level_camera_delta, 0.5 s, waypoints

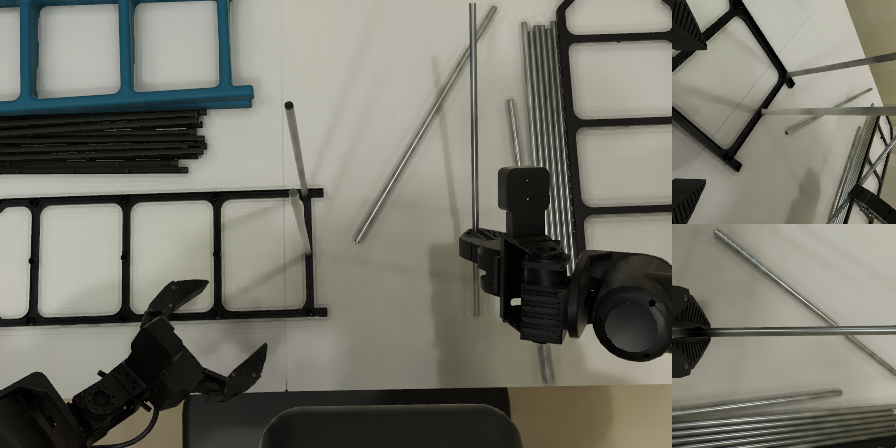R 188 1067 158, -14 93 34, 99 12 9, 8. L -126 1089 66, 55 64 53, 69 1 -72, 108. Camera 1156, 0 99 17, 100 0 0

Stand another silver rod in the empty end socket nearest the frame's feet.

R448465469550472523492 L500500500500500500499
